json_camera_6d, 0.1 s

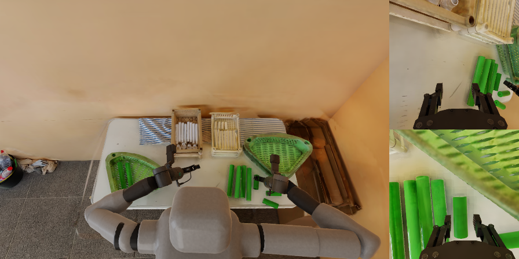R 351 265 1240, -4 12 99, 97 24 1, 36. L -4 200 1178, 50 2 87, 80 -41 -45, 47. Camera 1259, 1 -52 -86
{"right": {"position": [0.351, 0.265, 1.240], "rotation": [0.233, -0.964, 0.125, 0.972, 0.236, 0.011], "gripper": 0.036}, "left": {"position": [-0.004, 0.200, 1.178], "rotation": [-0.344, -0.913, 0.218, 0.795, -0.406, -0.450], "gripper": 0.047}}

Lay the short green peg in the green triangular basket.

{"right": {"position": [0.350, 0.267, 1.256], "rotation": [0.228, -0.959, 0.171, 0.972, 0.234, 0.012], "gripper": 0.035}, "left": {"position": [-0.004, 0.200, 1.178], "rotation": [-0.342, -0.914, 0.219, 0.796, -0.406, -0.449], "gripper": 0.048}}
